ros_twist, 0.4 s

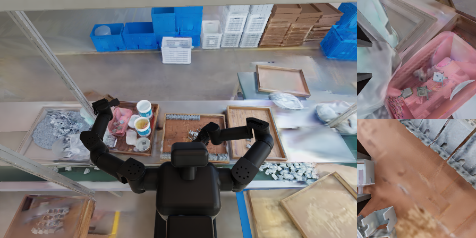R 373 -129 103, 11 0 -99, 75 66 8, 47. L 535 629 229, 20 34 -92, -75 -55 -37, 38. Camera -198 20 1274, 56 3 -83, 1 -100 -2

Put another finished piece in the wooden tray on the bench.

right_twist: {linear: {x: -0.001, y: 0.001, z: 0.026}, angular: {x: 0.00, y: 0.01, z: 0.00}}
right_gripper: {position: 0.036}
left_twist: {linear: {x: 0.000, y: 0.000, z: 0.000}, angular: {x: 0.00, y: 0.00, z: 0.00}}
left_gripper: {position: 0.038}
